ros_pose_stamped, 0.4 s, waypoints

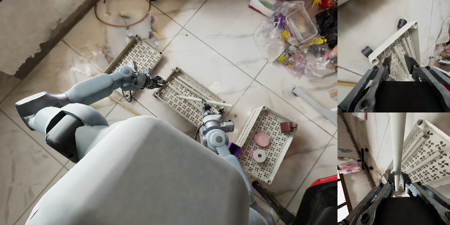R 372 -19 197, 58 41 -70, -55 -44 -71, 17. L 358 217 128, 41 -41 -82, 66 -48 57, 36. Camera 91 18 1181, 14 8 -99, 52 -85 0
right_pose: {position: {x: 0.3717, y: -0.0189, z: 0.1971}, orientation: {x: -0.829, y: 0.405, z: -0.184, w: 0.338}}
right_gripper: {position: 0.0166}
left_pose: {position: {x: 0.3583, y: 0.2172, z: 0.1283}, orientation: {x: 0.855, y: 0.421, z: 0.097, w: 0.288}}
left_gripper: {position: 0.0358}

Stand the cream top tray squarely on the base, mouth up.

right_pose: {position: {x: 0.3353, y: 0.0319, z: 0.1537}, orientation: {x: -0.736, y: 0.577, z: -0.060, w: 0.349}}
right_gripper: {position: 0.0000}
left_pose: {position: {x: 0.3608, y: 0.3087, z: 0.1171}, orientation: {x: 0.898, y: 0.324, z: 0.180, w: 0.239}}
left_gripper: {position: 0.0359}
